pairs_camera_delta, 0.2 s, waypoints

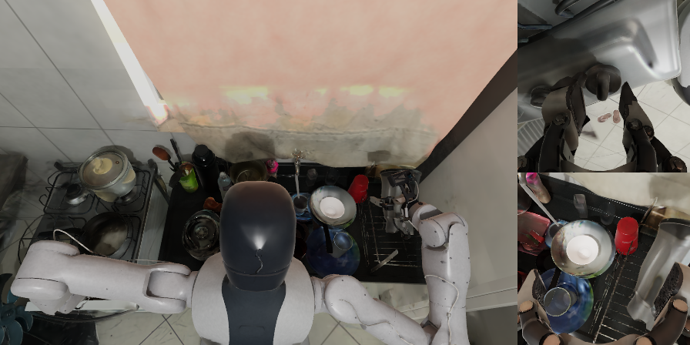R 453 71 997, -25 -36 90, 94 -29 15, 121. L -609 443 1098, 1 26 97, 94 34 -10, 32. Camera 1280, -1 -52 -85

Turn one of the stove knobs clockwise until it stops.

L: position x=+0 y=-1 z=+1 rotation rx=+0.1 ry=-0.1 rz=+0.0 grip=-26
